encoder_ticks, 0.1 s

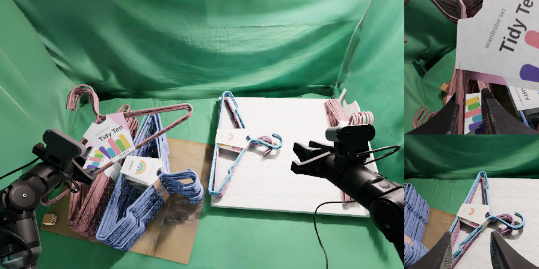R joints 19 63 -78 6 49 9, 294 -176 396, 78 37 -51, 26 -93 -28, 32. L joints 19 63 -78 -24 56 63, 312 349 370, 84 -10 -54, -37 -82 -43, 15. Camera 2 3 910, 54 8 -84, 3 -100 -8
2268,2762,1161,2120,2611,2152,32,2266,2768,1161,1769,2690,2762,15

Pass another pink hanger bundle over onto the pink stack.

2282,2798,1185,1978,2582,2265,32,2328,2811,1154,1799,2697,2669,0
